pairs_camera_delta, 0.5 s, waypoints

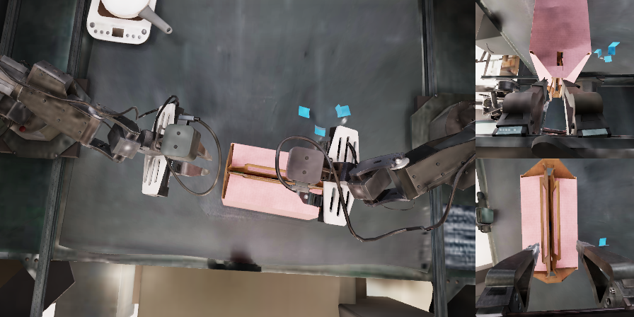R 114 27 721, -48 1 88, 18 -98 11, 47. L -57 10 730, 72 27 64, 16 -96 23, 17. Camera 928, 1 -20 -98

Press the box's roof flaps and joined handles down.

R: position x=-14 y=-1 z=-7 rotation rx=-4.7 ry=+2.5 rz=+0.2 grip=+13 | L: position x=+9 y=+4 z=+26 rotation rx=+1.4 ry=-0.5 rz=+0.5 grip=+1
